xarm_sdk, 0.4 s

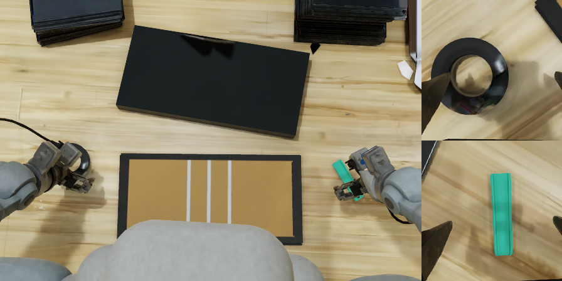R 291 -348 52, 21 15 -97, 55 -84 -1, 101. L 279 331 58, 29 -22 -93, -57 -82 2, 101. Camera 86 -9 1443, 20 1 -98, 6 -100 0
right.set_servo_cartesian([291.3, -348.1, 51.5, -179.4, -14.6, 32.9])
right.set_gripper_position(848)
left.set_servo_cartesian([279.1, 330.7, 57.6, 179.0, -21.0, -34.2])
left.set_gripper_position(847)

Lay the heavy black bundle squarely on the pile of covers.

right.set_servo_cartesian([358.9, -293.5, 94.0, -173.5, -19.0, 31.3])
right.set_gripper_position(850)
left.set_servo_cartesian([371.7, 292.6, 94.0, 173.3, -22.2, -37.0])
